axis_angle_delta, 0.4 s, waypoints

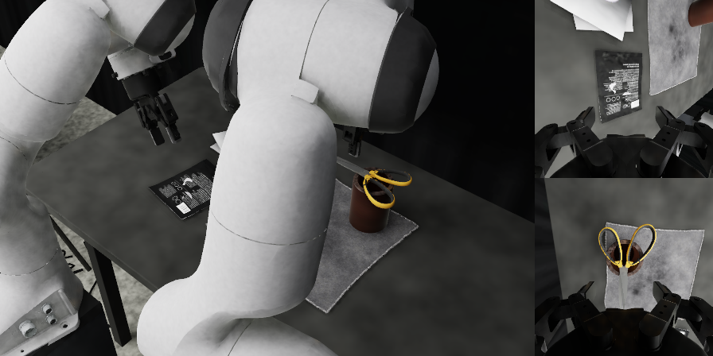R 565 -52 205, 0 0 -100, -100 -1 0, 81. L 393 334 107, -10 -56 -82, -14 -81 57, 85. Camera -252 -496 941, 56 48 -68, 65 -76 0

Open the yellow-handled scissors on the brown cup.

right position: 0.2 -0.3 -4.9; rotation: 0.05 -0.08 -1.00 4.4; gripper: 5.6
left position: 0.0 0.0 0.0; rotation: -0.10 -0.95 0.28 0.1
